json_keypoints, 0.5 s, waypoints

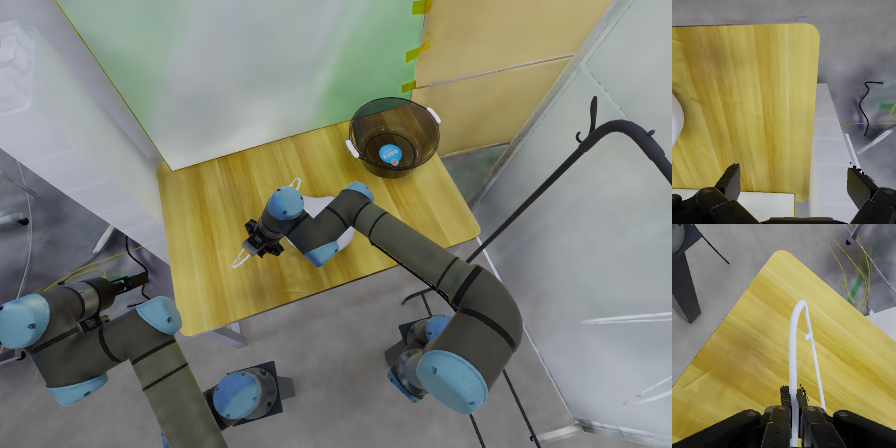R 374 163 307, 14 38 -91, 76 54 35, 6. L 308 478 426, 46 -6 -88, -4 100 -9, 88. Camera -48 39 1250, 41 -11 -90, -26 -97 0
{"right": {"points": [356.8, 118.0, 417.0, 364.1, 156.3, 302.8, 384.1, 170.6, 311.8]}, "left": {"points": [252.5, 485.1, 531.7, 305.8, 531.5, 420.8, 310.2, 424.4, 430.3]}}

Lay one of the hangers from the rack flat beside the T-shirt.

{"right": {"points": [440.5, 240.8, 286.3, 462.9, 301.3, 184.6, 475.5, 312.1, 195.7]}, "left": {"points": [252.7, 485.2, 531.6, 305.9, 531.3, 420.6, 310.2, 424.6, 430.2]}}
